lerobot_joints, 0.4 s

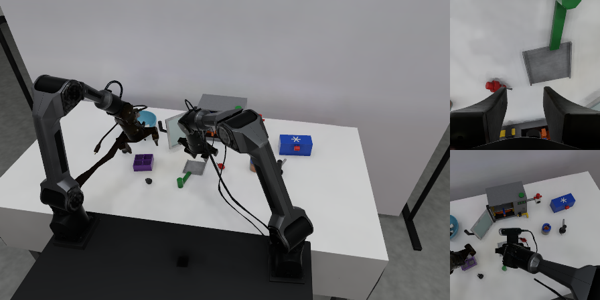R joints 43 128 -91 -18 47 71, 356 14 102, 34 -2 -94, 22 97 6, 38. L joints -12 106 -55 7 24 -42, 375 240 103, 33 -5 -94, -39 90 -19, 95. Camera -498 -229 888, 75 13 -65, 18 -98 0
{"right_j1.pos": 42.7, "right_j2.pos": 127.8, "right_j3.pos": -90.8, "right_j4.pos": -18.5, "right_j5.pos": 47.5, "right_j6.pos": 70.9, "right_grip.pos": 38, "left_j1.pos": -11.8, "left_j2.pos": 106.4, "left_j3.pos": -55.4, "left_j4.pos": 7.1, "left_j5.pos": 23.8, "left_j6.pos": -41.6, "left_grip.pos": 96}

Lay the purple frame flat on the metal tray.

{"right_j1.pos": 42.7, "right_j2.pos": 127.8, "right_j3.pos": -90.8, "right_j4.pos": -18.5, "right_j5.pos": 47.5, "right_j6.pos": 70.9, "right_grip.pos": 39, "left_j1.pos": -12.0, "left_j2.pos": 111.7, "left_j3.pos": -59.7, "left_j4.pos": 9.9, "left_j5.pos": 29.9, "left_j6.pos": -36.9, "left_grip.pos": 97}
